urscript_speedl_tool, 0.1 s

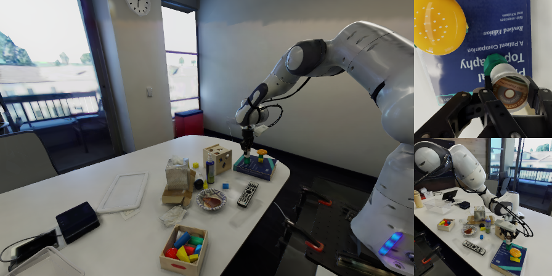R 251 483 977, 5 100 2, -65 5 -76, 40. Camera 617, -1 36 93, 100 2 0

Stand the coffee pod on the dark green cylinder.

speedl(in_tool([-0.004, -0.003, -0.003, 0.00, 0.00, 0.00]), a=5)
rq_move(255)
